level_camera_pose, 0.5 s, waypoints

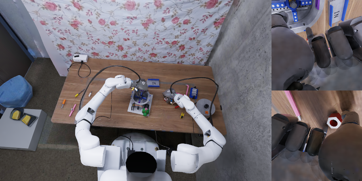R 308 1248 654, 25 97 7, 26 1 -97, 42, tips -61 -139 230, -60 -192 232, -21 -142 134, -1 -145 130, 17 -145 120. L 74 1111 634, -13 96 23, 85 -1 53, 46, tips -81 140 217, -80 197 217, -35 150 115, -15 151 116, 7 157 113. Camera 1264, 2 86 51, 100 -2 0
R577812414525597507526501403042t500500500i500500500m500500500r500500500l500500500 L518778408487596523585499553046t500500500i500500500m500500500r500500500l500500500

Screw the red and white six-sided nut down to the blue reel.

R577807414525596508526501403000t505491498i504511498 L518778408487596523585499553048
